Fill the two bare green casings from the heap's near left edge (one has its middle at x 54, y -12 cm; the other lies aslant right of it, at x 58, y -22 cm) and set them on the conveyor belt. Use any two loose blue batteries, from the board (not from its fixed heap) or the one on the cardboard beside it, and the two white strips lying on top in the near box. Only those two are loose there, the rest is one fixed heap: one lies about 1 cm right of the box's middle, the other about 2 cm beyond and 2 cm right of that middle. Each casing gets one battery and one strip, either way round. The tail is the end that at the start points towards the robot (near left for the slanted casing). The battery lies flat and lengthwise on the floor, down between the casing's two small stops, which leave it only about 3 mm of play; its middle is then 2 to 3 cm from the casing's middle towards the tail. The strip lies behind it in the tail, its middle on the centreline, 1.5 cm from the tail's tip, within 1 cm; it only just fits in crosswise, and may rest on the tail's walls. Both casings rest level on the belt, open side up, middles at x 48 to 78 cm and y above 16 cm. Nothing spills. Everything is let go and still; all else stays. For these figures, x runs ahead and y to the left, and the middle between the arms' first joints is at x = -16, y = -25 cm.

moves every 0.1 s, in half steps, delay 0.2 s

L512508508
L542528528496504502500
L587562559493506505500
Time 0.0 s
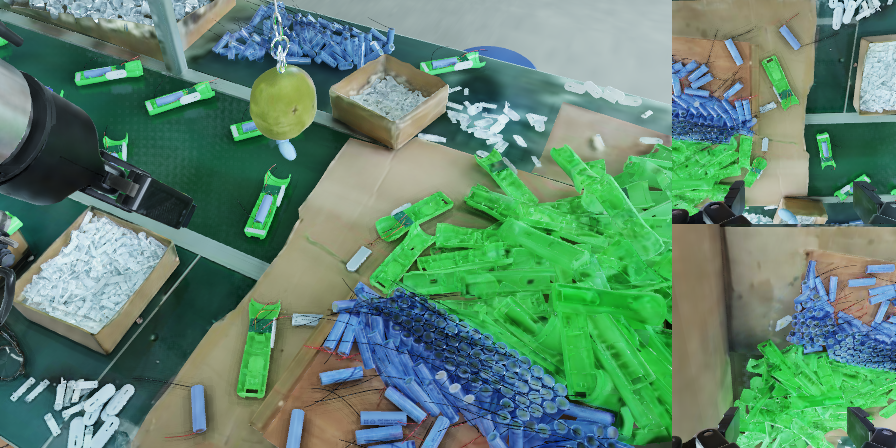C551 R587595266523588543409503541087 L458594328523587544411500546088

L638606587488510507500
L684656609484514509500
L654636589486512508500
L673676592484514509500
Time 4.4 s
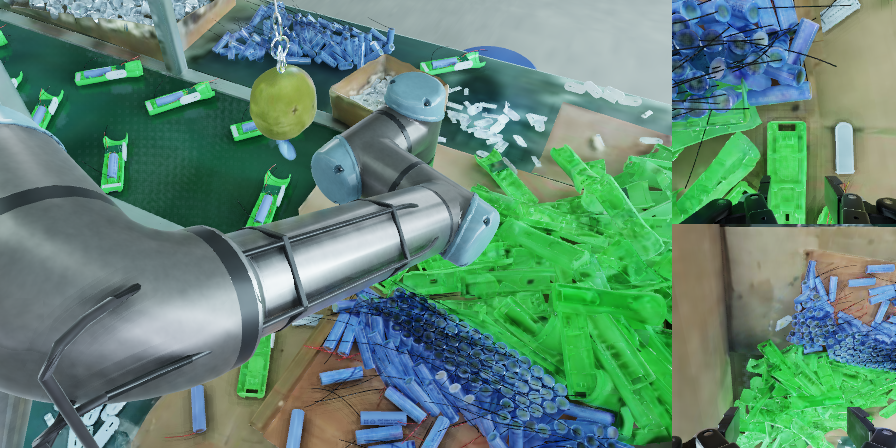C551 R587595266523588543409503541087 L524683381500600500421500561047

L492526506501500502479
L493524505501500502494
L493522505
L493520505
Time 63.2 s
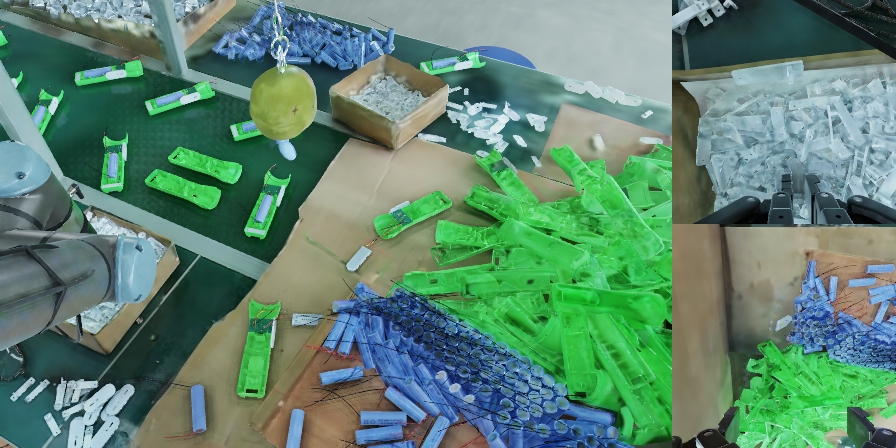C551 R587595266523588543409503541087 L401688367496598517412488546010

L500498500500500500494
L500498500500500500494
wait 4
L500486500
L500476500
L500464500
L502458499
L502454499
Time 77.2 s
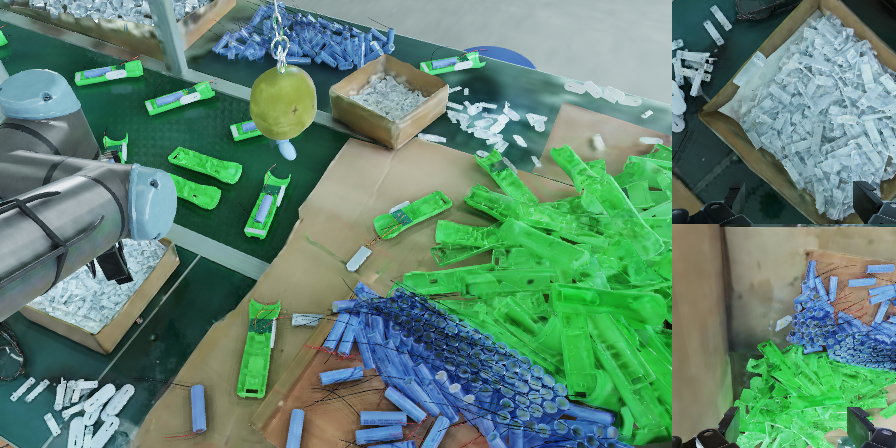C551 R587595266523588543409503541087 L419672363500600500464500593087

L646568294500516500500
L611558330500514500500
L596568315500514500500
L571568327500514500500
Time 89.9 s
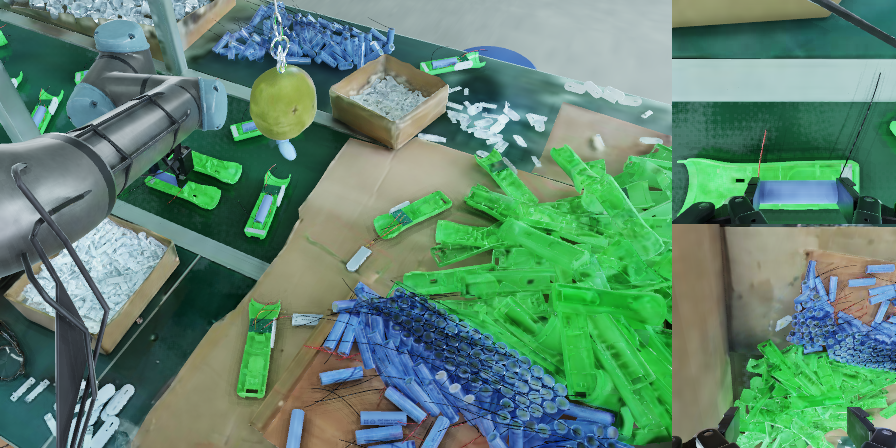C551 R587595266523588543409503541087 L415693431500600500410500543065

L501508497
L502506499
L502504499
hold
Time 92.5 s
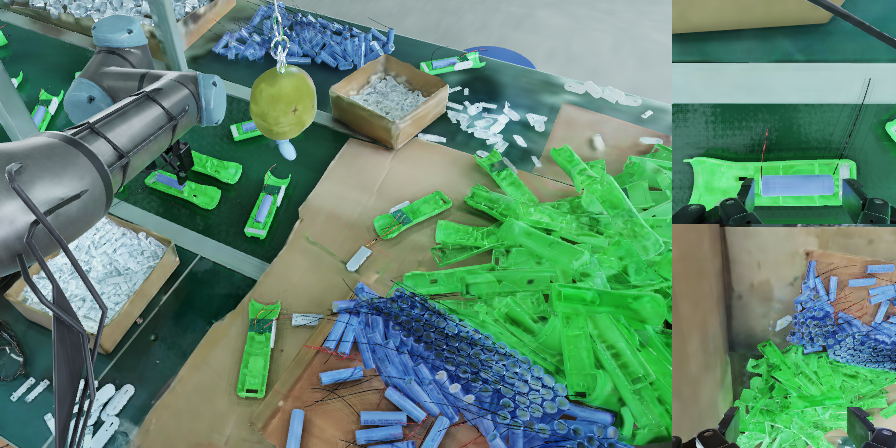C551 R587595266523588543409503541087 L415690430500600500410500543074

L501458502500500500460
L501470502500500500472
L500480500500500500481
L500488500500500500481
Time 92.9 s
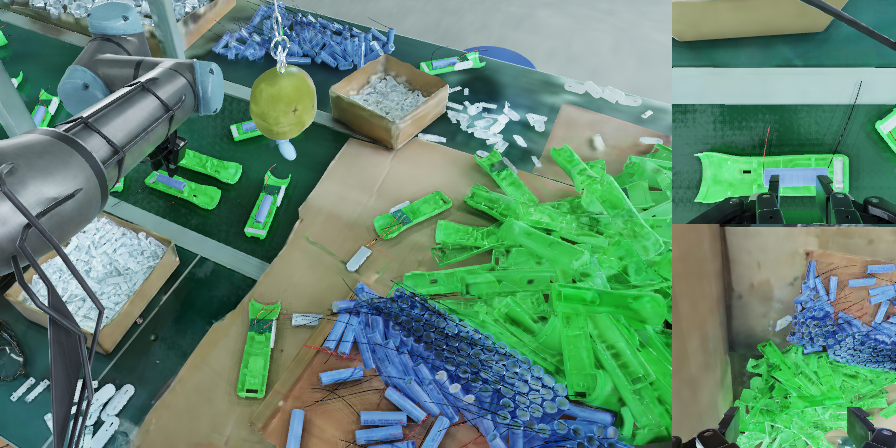C551 R587595266523588543409503541087 L415685430500600500410500543034

L500494500500500500494
L501496502
hold
hold
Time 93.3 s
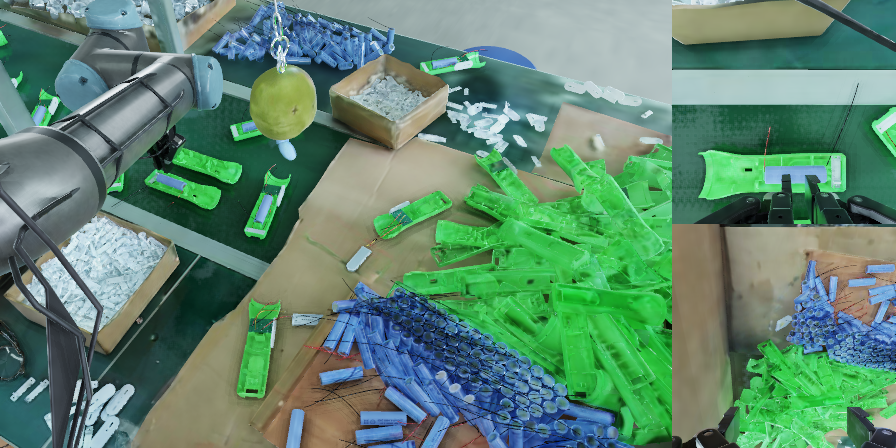C551 R587595266523588543409503541087 L415683430500600500410500543015

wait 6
L500500496500504500500
L499494483502510499500
L498482464506520500500
L497468441511532500500
L492456414514544503500
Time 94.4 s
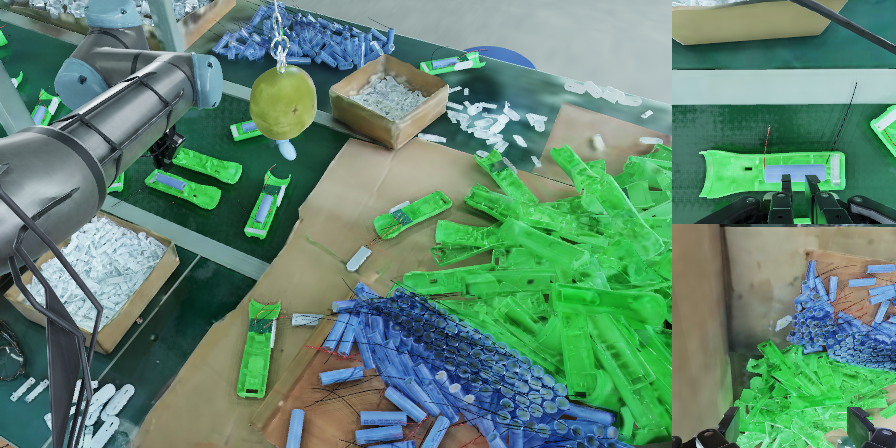C551 R587595266523588543409503541087 L415683430500600500410500544015

L490450387517556504500
L488448362520564507500
L485450339523572508500
L483456319524576510500
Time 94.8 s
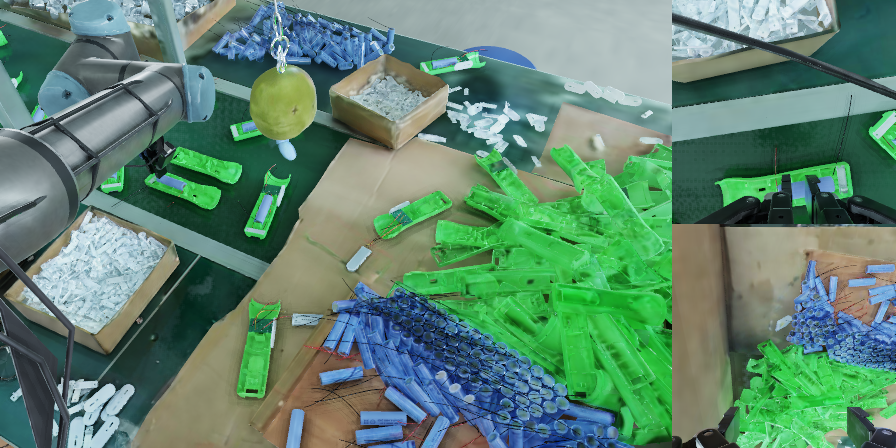C551 R587595266523588543409503541087 L414678421500600505419497558015

L480464307525578513500
L479474299523576514500
L479484299524574516500
L479494309521568515500
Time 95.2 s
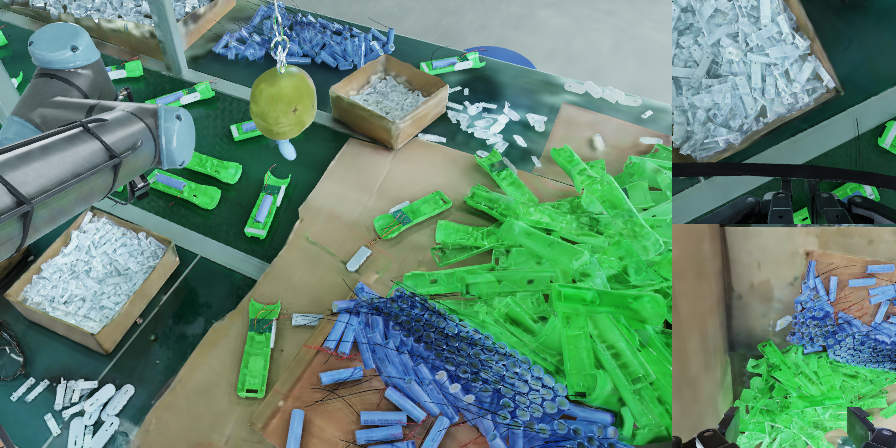C551 R587595266523588543409503541087 L412673401499599515441488580015

L480502326520560516500
L483506355514550514500
L487508391511536511500
L491506428508524508500
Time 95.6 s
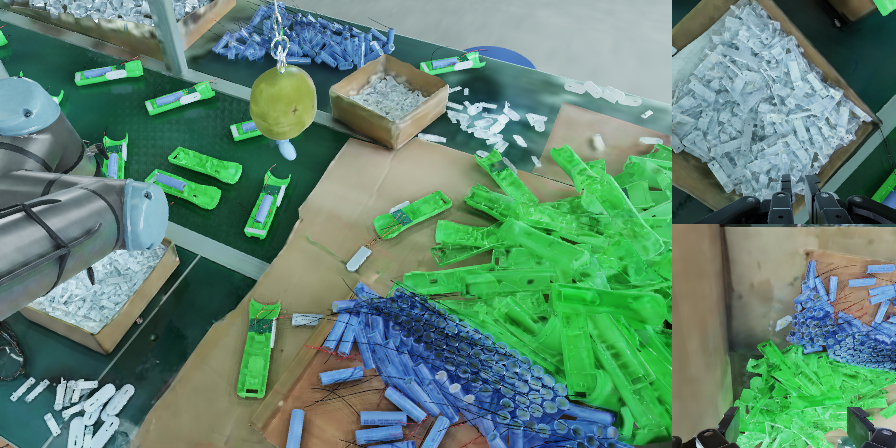C551 R587595266523588543409503541087 L410671378499597524467477591015

L495504457504514505500
L497502477503506501500
L497500488
L500500494
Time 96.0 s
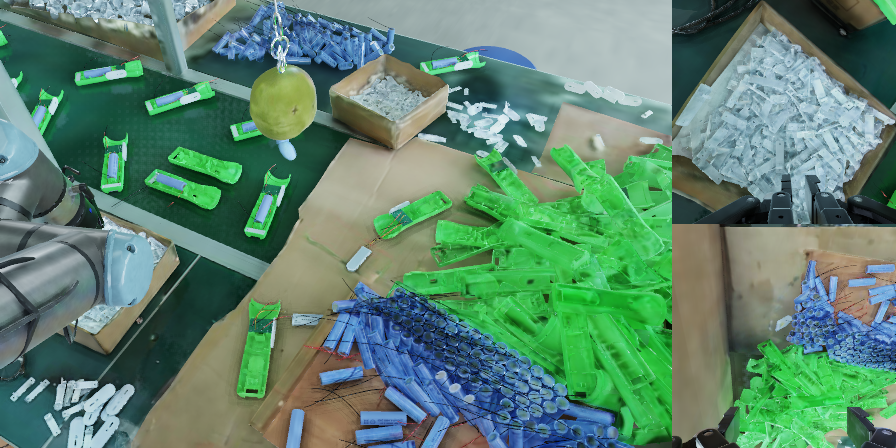C551 R587595266523588543409503541087 L408672368498596528479473594015

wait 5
L498512501
L498524501
L499534503
L499542503
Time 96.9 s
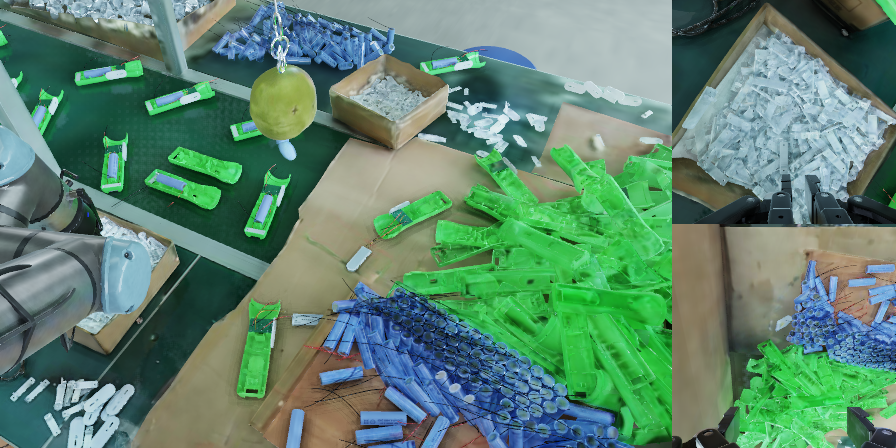C551 R587595266523588543409503541087 L408672367499596528479472594015

L499544503
L501538502
L501536502
L501534502
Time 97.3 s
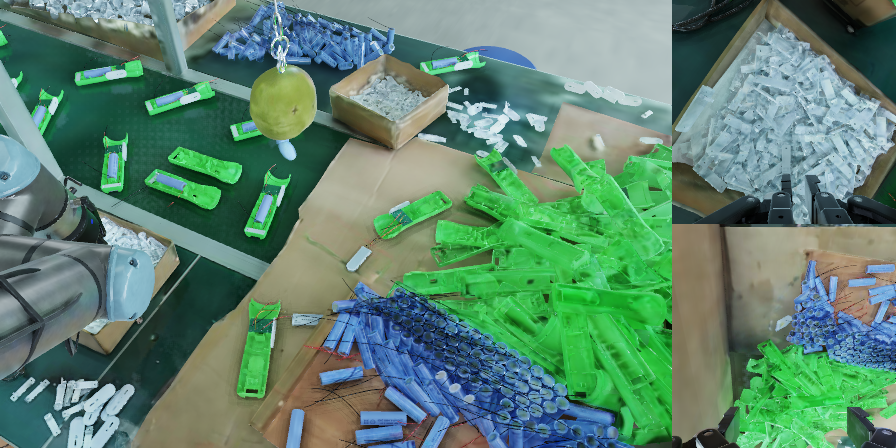C551 R587595266523588543409503541087 L408676367499596528479472594015

L501532502
L501530502
L501528502
L501526502
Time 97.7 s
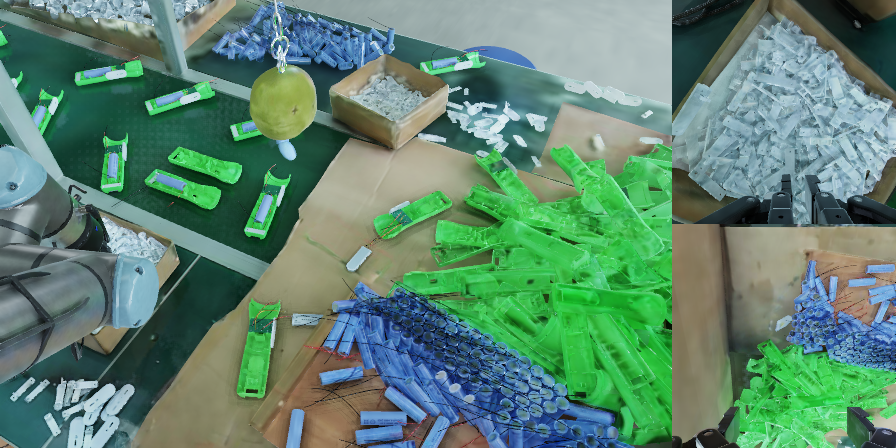C551 R587595266523588543409503541087 L408680367499596528479472594015

L501526502
L501524502
L501522502
L501520502
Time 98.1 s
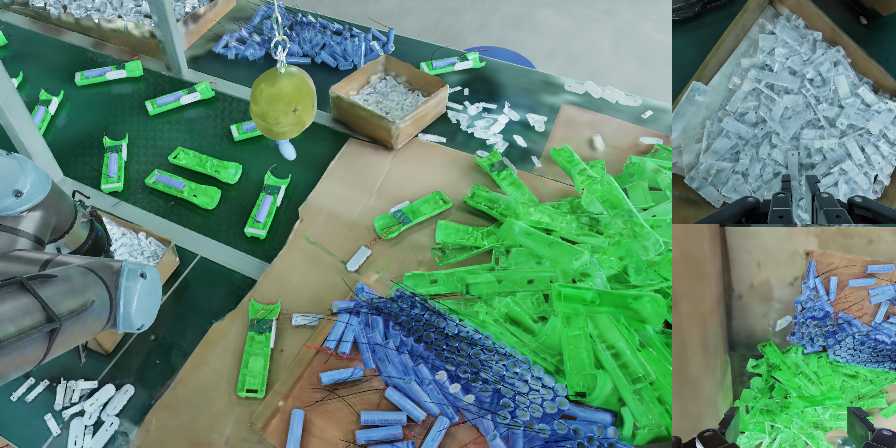C551 R587595266523588543409503541087 L408683368499596528479472594015

L501518502
L501516502
L500512500
L500512500
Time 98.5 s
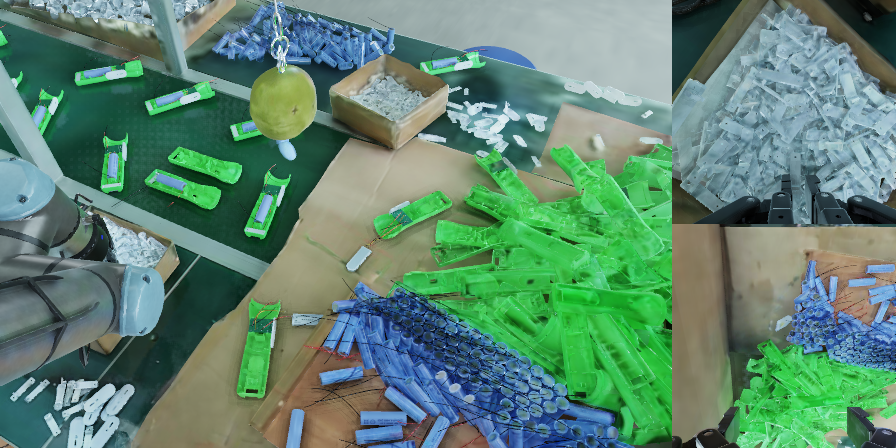C551 R587595266523588543409503541087 L408685368499596528479472594015

L501510502
L499510503
L499510503
L499510503
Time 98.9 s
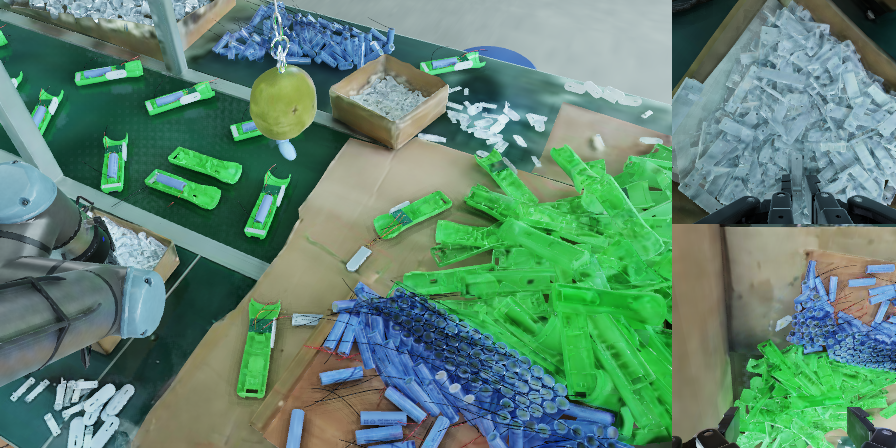C551 R587595266523588543409503541087 L408686368499596528479472594015

L499510503
L499510503
L501512502
L501512502
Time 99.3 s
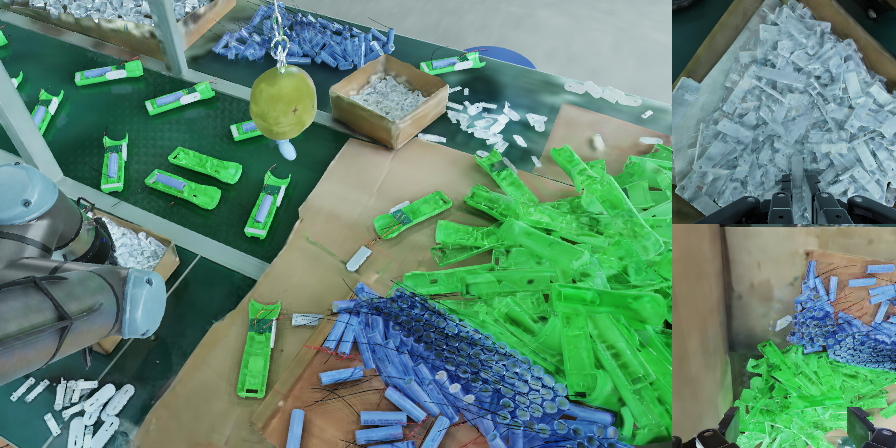C551 R587595266523588543409503541087 L408687368499596528479472594015

L501512502
L501510502
L501508502
L501506502
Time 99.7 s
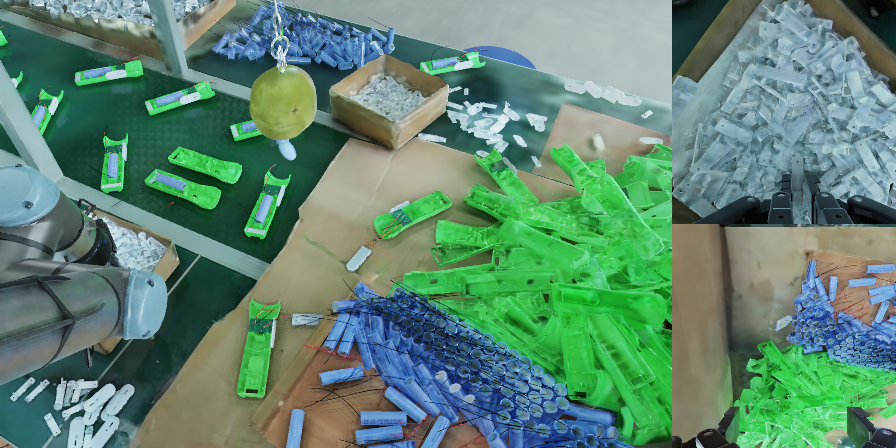C551 R587595266523588543409503541087 L408688368499596528479472594015

L501506502
L501504502
hold
hold
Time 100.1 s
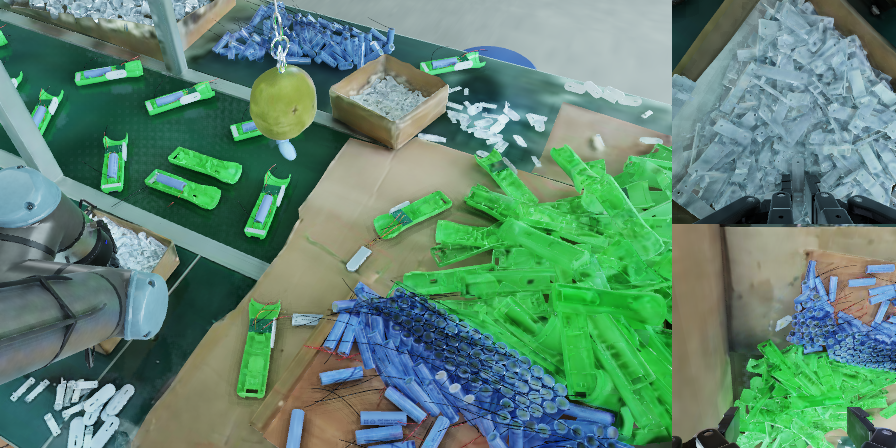C551 R587595266523588543409503541087 L408689369499596529479472594015

hold
L499502498498500501485
L499502498498500501485
L499502498498500501485
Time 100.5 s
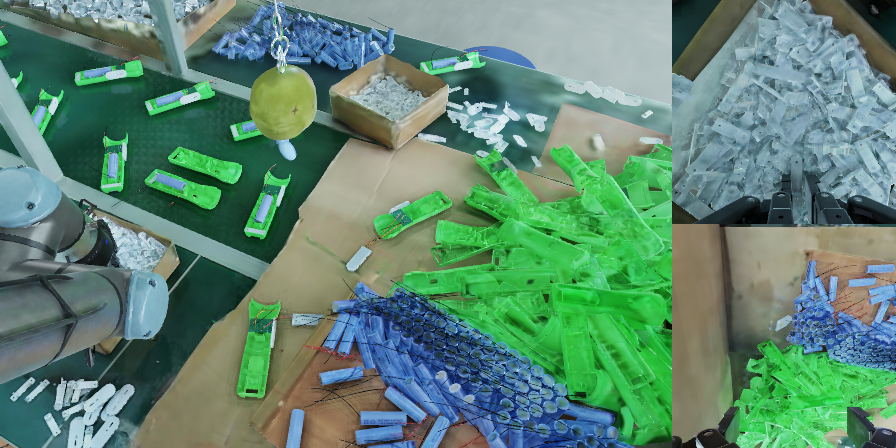C551 R587595266523588543409503541087 L408689369499596529479472594015

hold
L501498497500500500494
L501492493500500500494
L500492494500500500494
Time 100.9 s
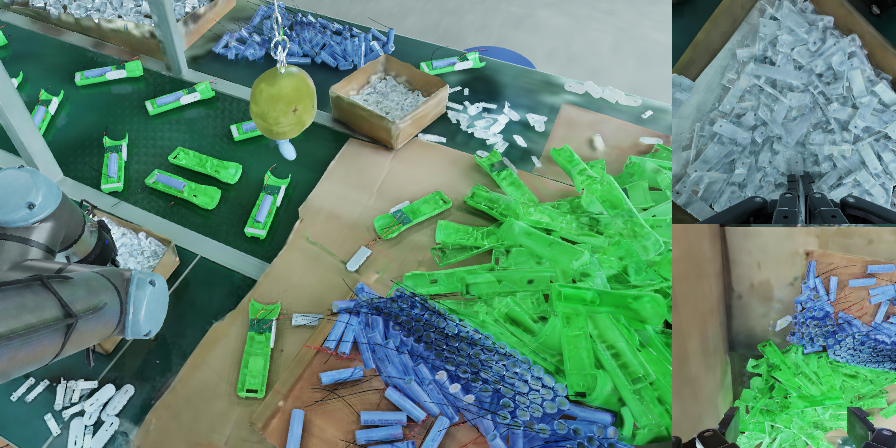C551 R587595266523588543409503541087 L408689369499596528479472594006

L500492496
L500494496
L501496497
hold
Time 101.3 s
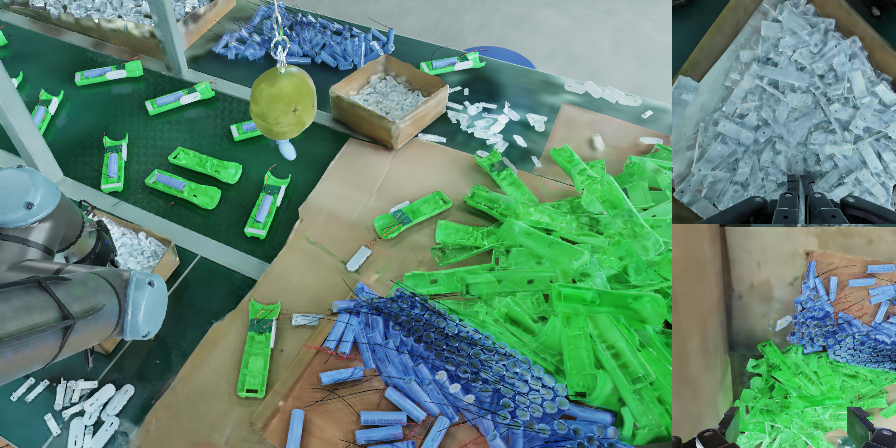C551 R587595266523588543409503541087 L408689368499596528479472594006

L501486497
L500474496
L500462496
L500454496
L501450497
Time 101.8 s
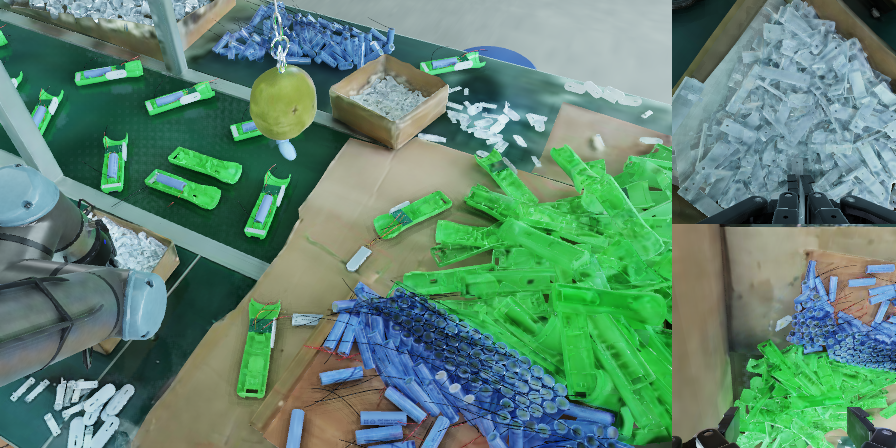C551 R587595266523588543409503541087 L408687367499596528479472594006

L499460498
L499458498
L499458498
L501454497
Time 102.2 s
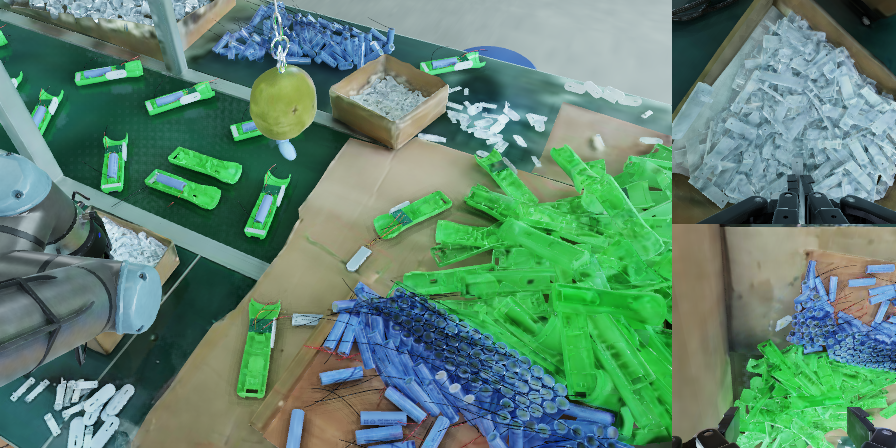C551 R587595266523588543409503541087 L408682367499596528479473594006

L501450497
L500448496
L501458497
L499470498
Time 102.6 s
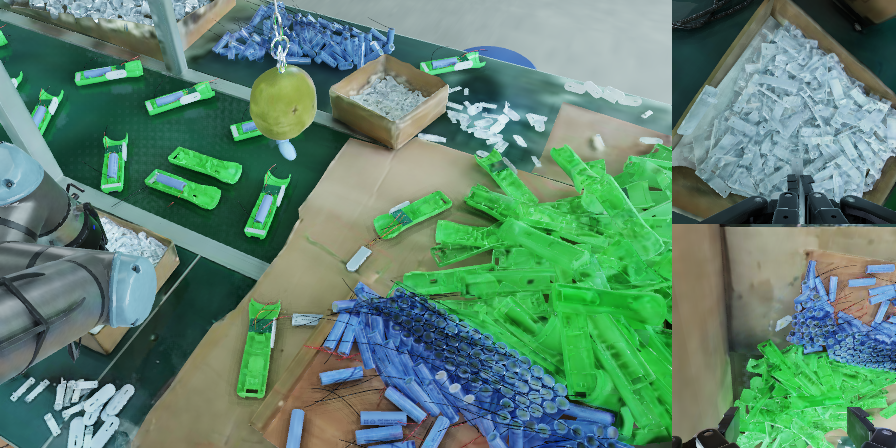C551 R587595266523588543409503541087 L408678366499596528479473594006

L500482500
L500488500
L501492502
L499494503
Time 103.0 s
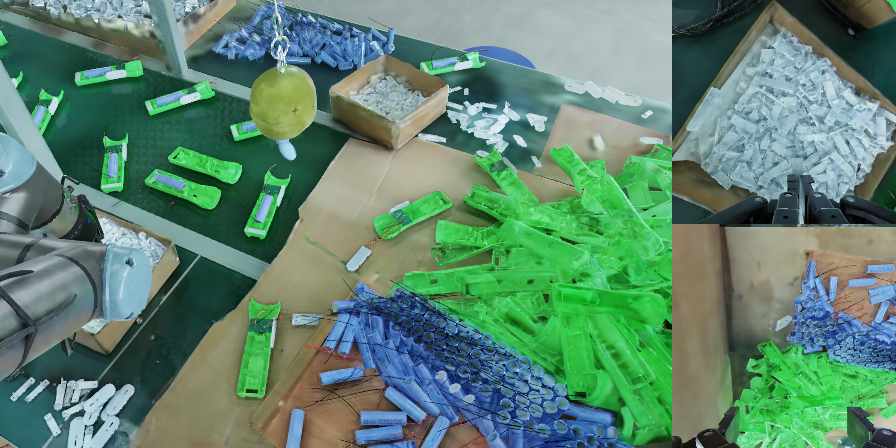C551 R587595266523588543409503541087 L408674366499596528479473594006

L499496503
L499496503
L499496503
L499496503
L499496503
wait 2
L500498504
L501496519499496498494
L504492542497492497494
L507490569496486495494
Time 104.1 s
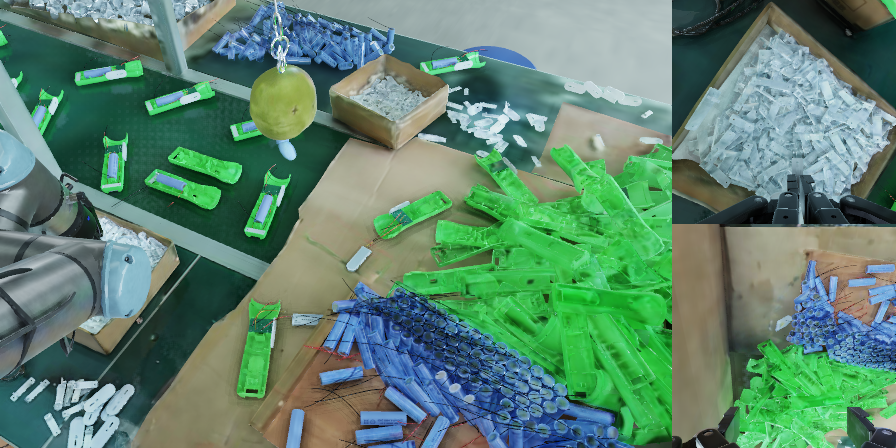C551 R587595266523588543409503541087 L408673366499596528479472594006

L510488598493480494494
L513486625491472493494
L516486647490466491494
L516488669487462490494
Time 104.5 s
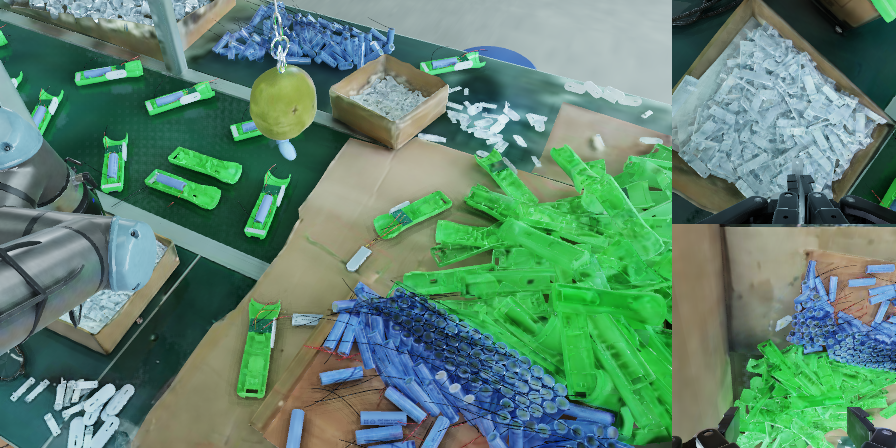C551 R587595266523588543409503541087 L409671374499596527474474593006

L518494683487458490494
L516500695485454489494
L516508699485452489494
L514518700485448489494
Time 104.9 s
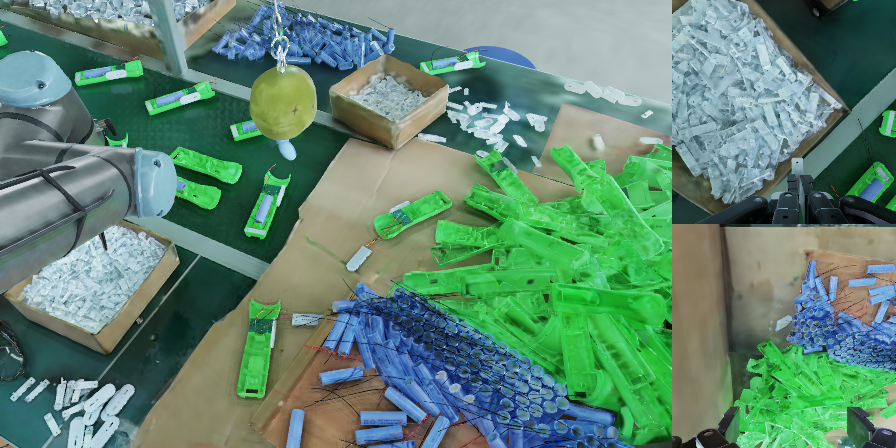C551 R587595266523588543409503541087 L411669393498597522459479589006

L513528696483448490494
L511538688484446492494
L510546676484446492494
L509554661484446492494
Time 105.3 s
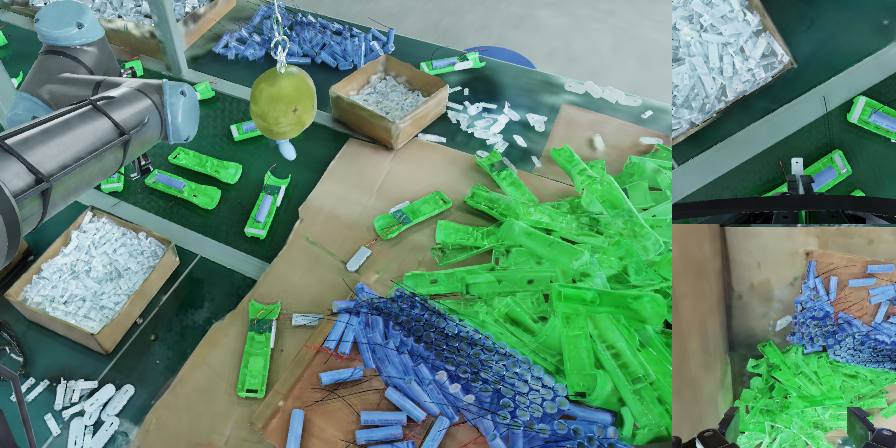C551 R587595266523588543409503541087 L412670417499599516441487580006

L506560645484448494494
L503566627484450494494
L502568610485454495494
L501566591486458497494
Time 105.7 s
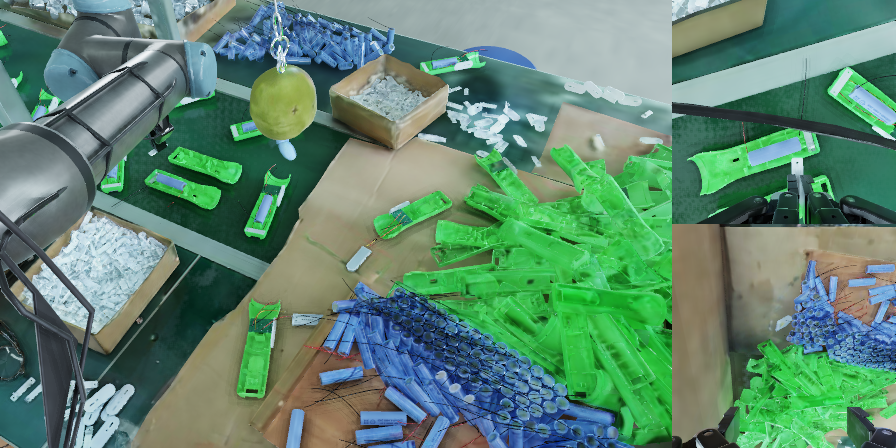C551 R587595266523588543409503541087 L413675438499600509424494565006

L500564574488462496494
L501556558488468498494
L501548543491474499494
L499538529493482499494
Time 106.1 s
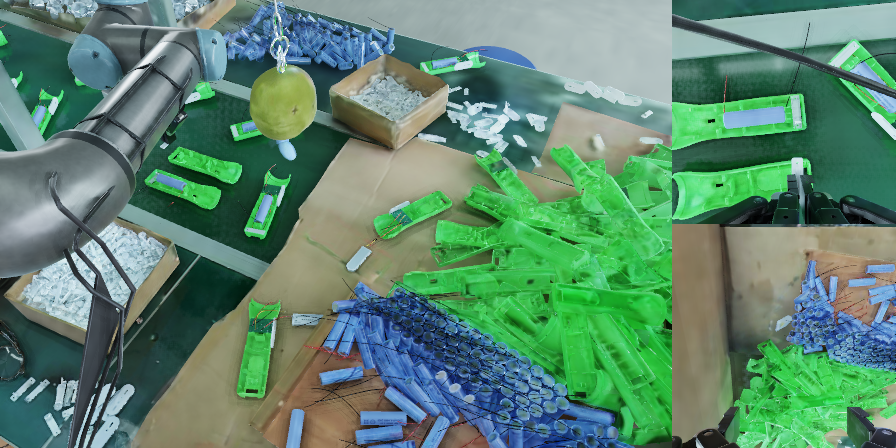C551 R587595266523588543409503541087 L413682450500600503414498551006

L501528517496488500494
L499520509497494499494
L502514504
L501510502
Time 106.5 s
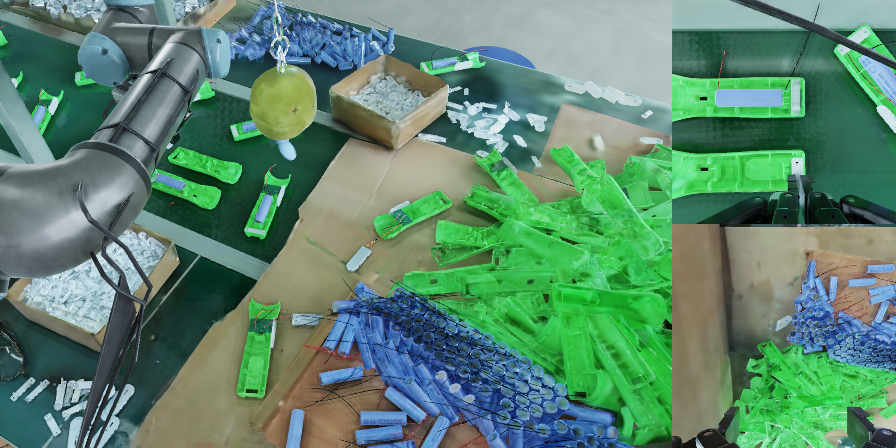C551 R587595266523588543409503541087 L413686454500600501410500543006

L502508499
L502508499
L502508499
L502508499
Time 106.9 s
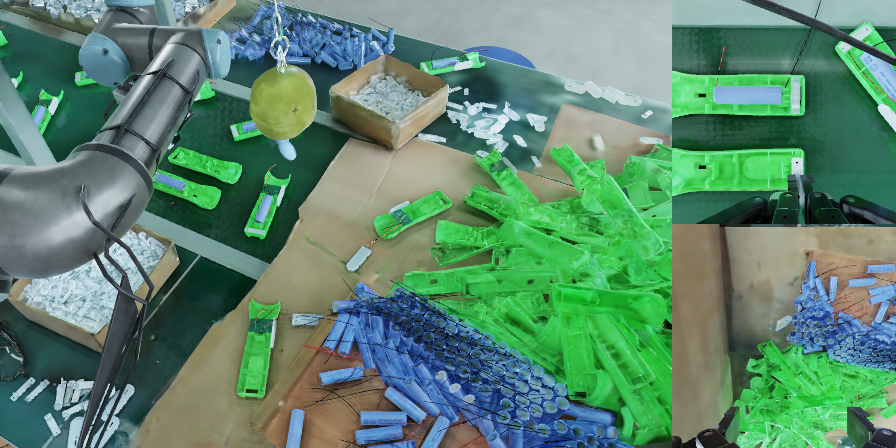C551 R587595266523588543409503541087 L413687454500600500409500542006

L502508499
L502508499
L502508499
L502506499
L502504499
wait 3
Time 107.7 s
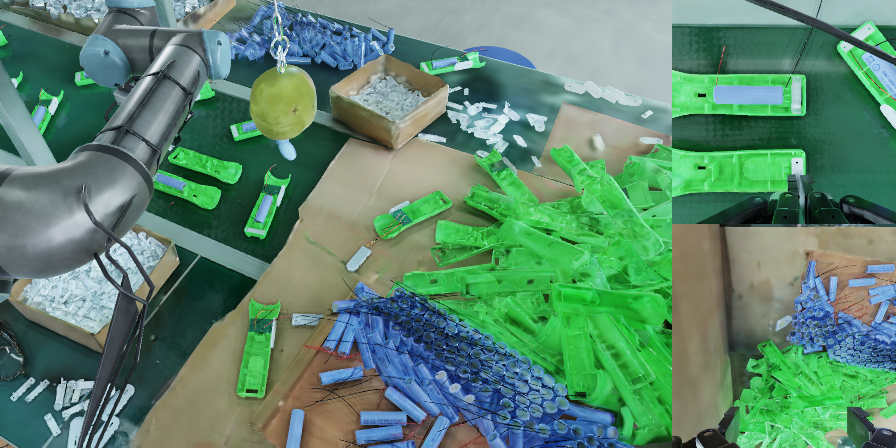C551 R587595266523588543409503541087 L413688454500600500409500542006

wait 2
L500504500
L500508500
L500512500
L500514500
L500516500
L500516500
L500514500
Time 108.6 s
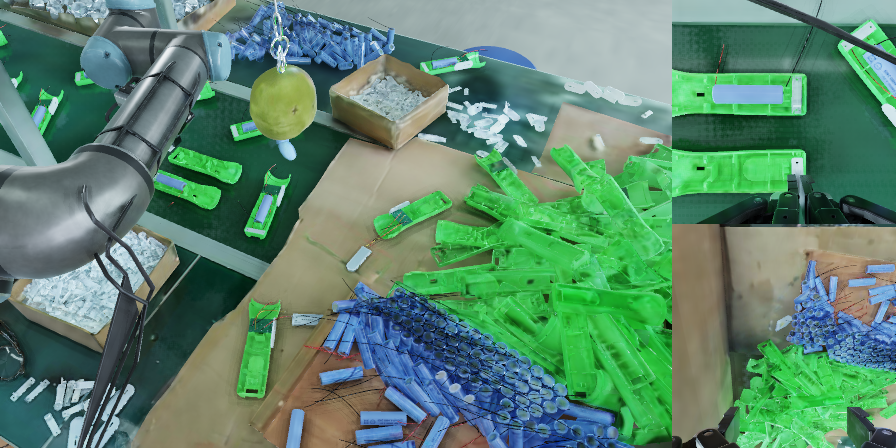C551 R587595266523588543409503541087 L413688454500600500409500542006

L500514500
L499512498
L499512498
L499510498
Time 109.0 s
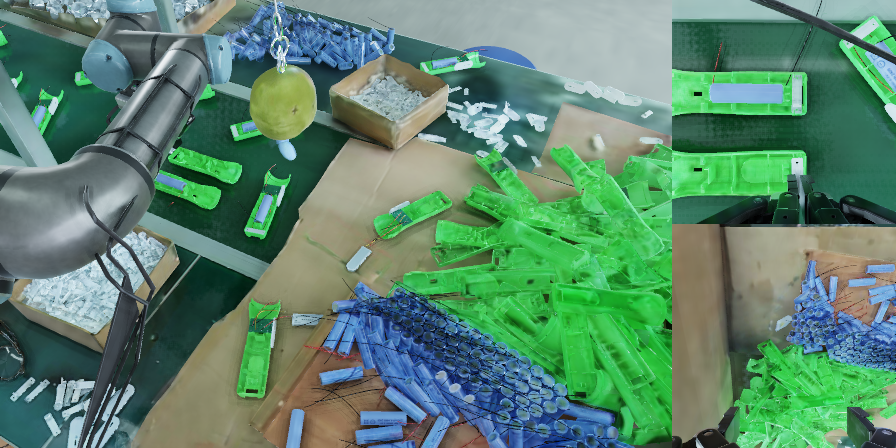C551 R587595266523588543409503541087 L413690455500600500409500542006

L500510500
L500510500
L500510500
L500512500
